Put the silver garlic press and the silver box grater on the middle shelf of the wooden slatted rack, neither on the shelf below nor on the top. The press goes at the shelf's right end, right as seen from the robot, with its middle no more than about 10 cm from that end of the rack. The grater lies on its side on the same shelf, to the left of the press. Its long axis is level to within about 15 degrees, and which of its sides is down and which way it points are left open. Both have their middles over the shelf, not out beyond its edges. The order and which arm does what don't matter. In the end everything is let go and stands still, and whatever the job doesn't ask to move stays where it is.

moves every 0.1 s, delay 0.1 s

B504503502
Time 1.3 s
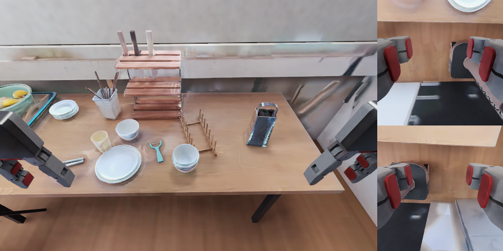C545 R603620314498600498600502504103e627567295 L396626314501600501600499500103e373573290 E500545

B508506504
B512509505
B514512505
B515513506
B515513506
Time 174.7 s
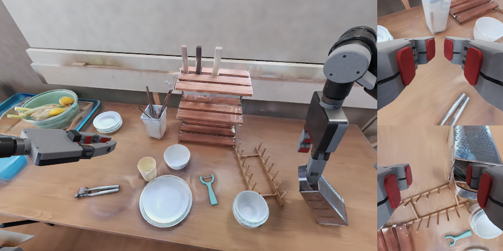C545 R608633337519598494472500404106e621557299 L428635364550565558576501435024e386610263 E500545

hold
hold
hold
hold
hold
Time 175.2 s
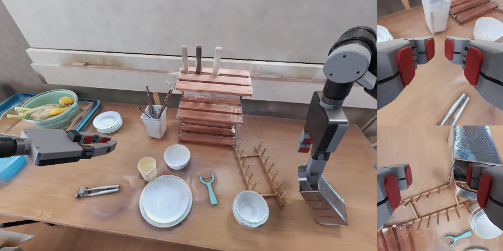C545 R608633337519598494472500404106e621557299 L428635364550565558576501435024e386610263 E500545

hold
hold
hold
hold
hold
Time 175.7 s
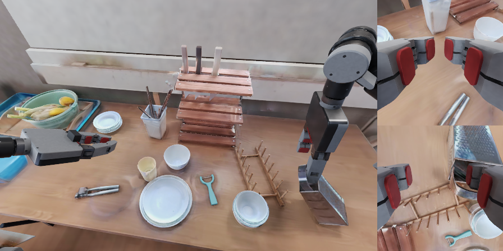C545 R608633337519598494472500404106e621557299 L428635364550565558576501435022e386610263 E500545

hold
hold
hold
hold
hold
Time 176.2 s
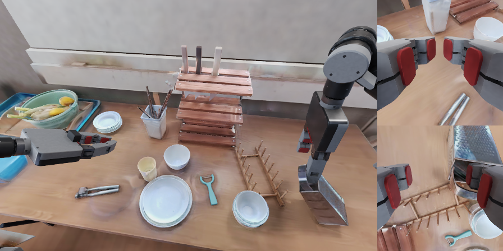C545 R608633337519598494472500404106e621557299 L428635364550565558576501435023e386610263 E500545

hold
hold
hold
hold
hold
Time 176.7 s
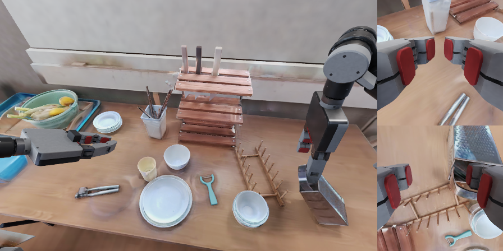C545 R608633337519598494472500404106e621557299 L428635364550565558576501435025e386610263 E500545

hold
hold
hold
hold
hold
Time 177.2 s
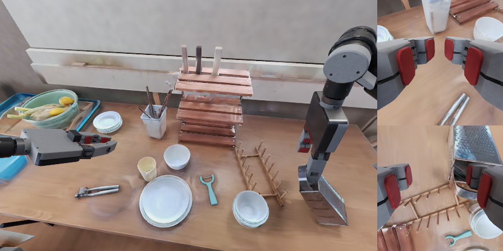C545 R608633337519598494472500404106e621557299 L428635364550565558576501435023e386610263 E500545

hold
hold
hold
hold
hold
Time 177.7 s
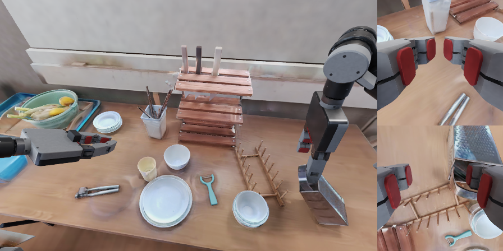C545 R608633337519598494472500404106e621557299 L428635364550565558576501435022e386610263 E500545

hold
hold
hold
hold
hold
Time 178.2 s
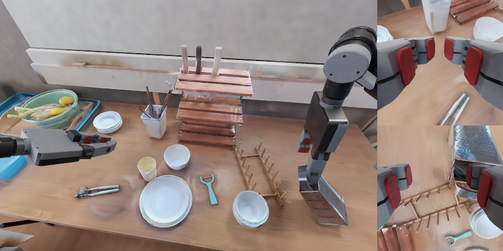C545 R608633337519598494472500404106e621557299 L428635364550565558576501435024e386610263 E500545

hold
hold
hold
hold
R501499500
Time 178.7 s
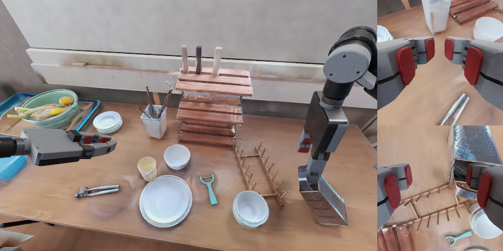C545 R608633337519598494472500404106e622557299 L428635364550565558576501435022e386610263 E500545

R502499499501500501500
R505498498502500503500
R507496497502500505500
R509495496502500506500
R511495496503501506500
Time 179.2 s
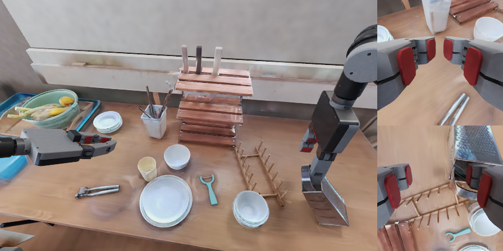C545 R611631336512599498473501404106e628559296 L428635364550565558576501435023e386610263 E500545

R512495496503501506500
R511495496502500506500
R511495496502500506500
R511496495503500506500
R512496495503500506500
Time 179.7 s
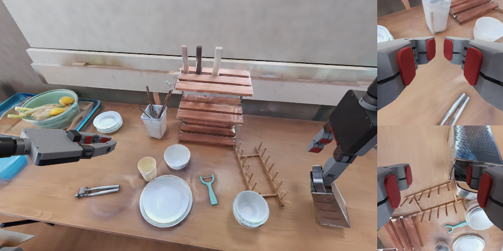C545 R616629334501600502472502404106e640561290 L428635364550565558576501435024e386610263 E500545

R512496495503501506500
R511497496503501507500
R512497495503500507500
R512497495502500506500
R512498495502501506500
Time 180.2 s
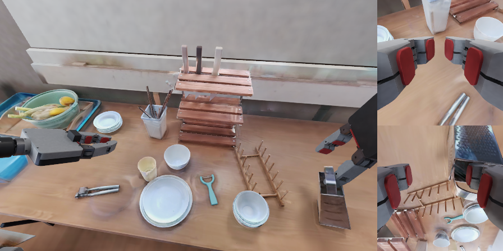C545 R622627331488599507472504404106e650563281 L429635364550565558576501435024e386610263 E500545

R511498495503501506500
R512498495503500506500
R512499495502500506500
R512499495502501506500
R512499495503501506500
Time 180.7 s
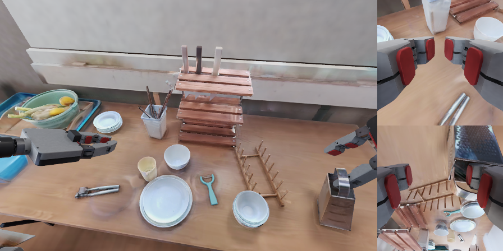C545 R627626329477596512472505404106e657566272 L429635364550565558576501435022e386610263 E500545

R512499495503500506500
R512500495502500506500
R511500496502501506500
R507500497502501504500
R506500497501500503500
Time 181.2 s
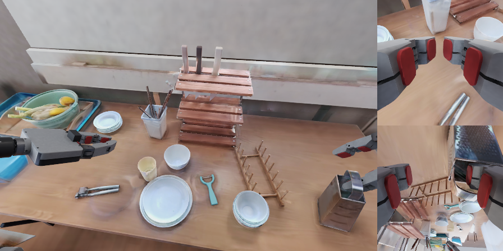C545 R632626326467593516470506405106e661568265 L429635364550565558576501434024e386610263 E500545

R507500497502500504500
R507500497502501504500
R507501497501500504500
R507501497501500504500
R506501497501501503500
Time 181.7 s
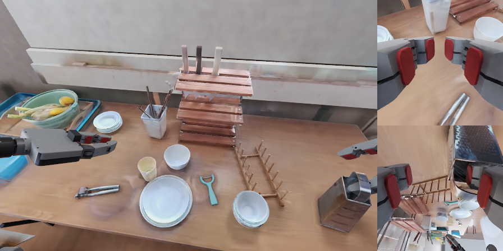C545 R636626325460590519470507405106e662570261 L429635364550565558576501435024e386610263 E500545

R505501498501501503500
R504500498
R504500498501500502500
R504500499501500503500
R504501499
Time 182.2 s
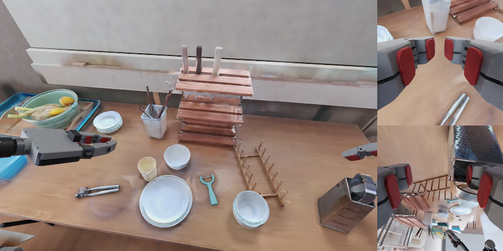C545 R638627324456587520470507405106e663571259 L429635364550565558576501435022e386610263 E500545

R503501499501500502500
R502500498
R502500498
R502500499501500501500
R502500499
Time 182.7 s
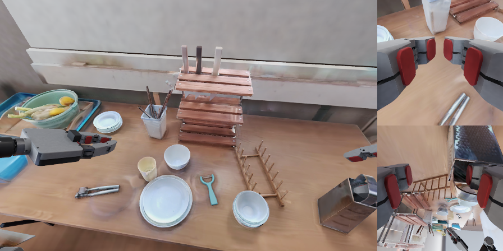C545 R639627324454586522470508405106e663571258 L429635364550565558576501435023e386610263 E500545

R503501499500500502500
R503501499
R502500499501501501500
R502499499
R502500499500500501500
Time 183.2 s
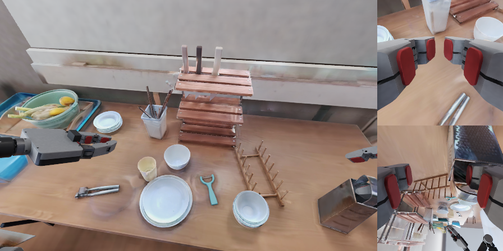C545 R640627323452585523469508405106e663571257 L429635364550565558576501434024e386610263 E500545

hold
R502500500501500502500
R502500499
R502500499
hold
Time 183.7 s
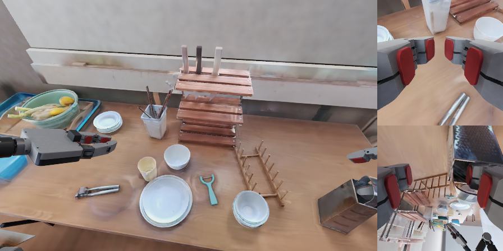C545 R641627323450583523469508405106e663571257 L429635364550565558576501435023e386610263 E500545

hold
hold
hold
hold
hold
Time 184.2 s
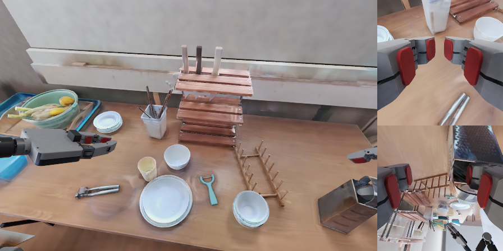C545 R641627323450583523469508405106e664571257 L429635364550565558576501435022e386610263 E500545

hold
hold
hold
hold
hold
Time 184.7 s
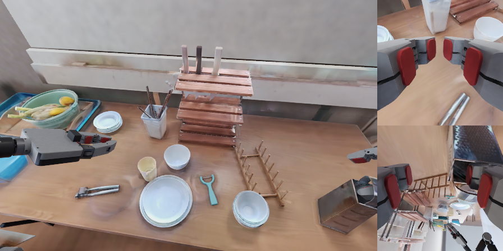C545 R641627323450583523469508405106e664571257 L429635364550565558576501435024e386610263 E500545

hold
hold
hold
hold
hold
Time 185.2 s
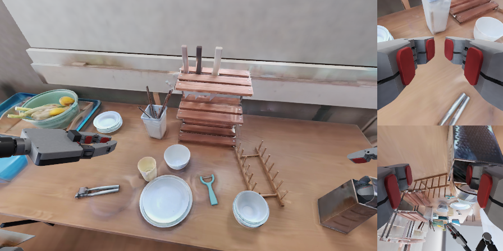C545 R641627323450583523469508405106e664571257 L429635364550565558576501435024e386610263 E500545

hold
hold
hold
hold
hold
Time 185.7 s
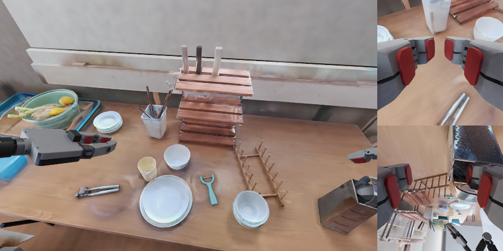C545 R641627323450583523469508405106e664571257 L429635364550565558576501435022e386610263 E500545

hold
hold
hold
hold
hold
